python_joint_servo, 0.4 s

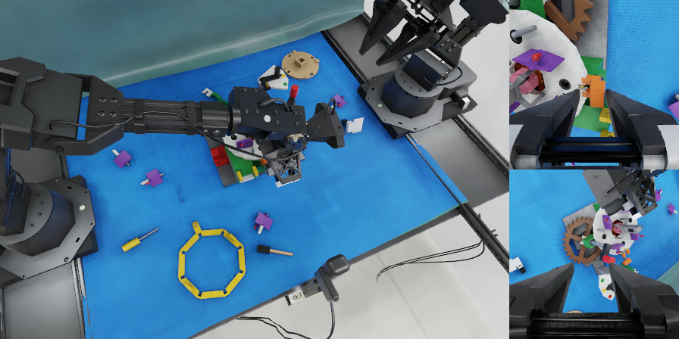R joints 9 -47 36 -1 63 -59, -34 -230 298, -8 58 -81, 39 77 51, 36. L joints -13 35 -19 16 77 -15, -55 -28 92, 28 0 -96, -96 3 -28, 25. Camera -331 135 646, 42 -20 -89, -39 -92 2
right.servo_j([0.164, -0.821, 0.633, -0.018, 1.094, -1.023])
right.gripper.move(0.036)
left.servo_j([-0.227, 0.618, -0.334, 0.278, 1.352, -0.261])
left.gripper.move(0.025)

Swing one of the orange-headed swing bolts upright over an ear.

right.gripper.move(0.037)
left.servo_j([-0.214, 0.618, -0.334, 0.271, 1.349, -0.248])
